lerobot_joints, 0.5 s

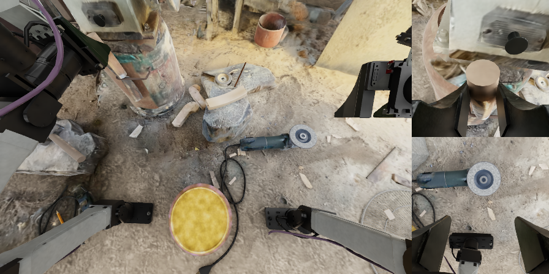R joints -10 85 108 -86 -5 -10, 276 -351 320, 47 0 -88, 2 -100 0, 87. L joints 0 73 67 -1 2 -12, 430 300 357, 99 -2 -12, 0 -98 22, 32. Camera 94 3 612, 35 3 -94, 3 -100 -2
{"right_j1.pos": -10.3, "right_j2.pos": 84.8, "right_j3.pos": 108.4, "right_j4.pos": -85.9, "right_j5.pos": -4.9, "right_j6.pos": -9.9, "right_grip.pos": 100, "left_j1.pos": 0.4, "left_j2.pos": 73.2, "left_j3.pos": 67.2, "left_j4.pos": -1.2, "left_j5.pos": 1.8, "left_j6.pos": -12.4, "left_grip.pos": 37}

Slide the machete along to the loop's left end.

{"right_j1.pos": -10.3, "right_j2.pos": 84.8, "right_j3.pos": 108.4, "right_j4.pos": -85.9, "right_j5.pos": -4.9, "right_j6.pos": -9.9, "right_grip.pos": 100, "left_j1.pos": 0.6, "left_j2.pos": 76.1, "left_j3.pos": 73.4, "left_j4.pos": -10.2, "left_j5.pos": 1.7, "left_j6.pos": -12.0, "left_grip.pos": 0}
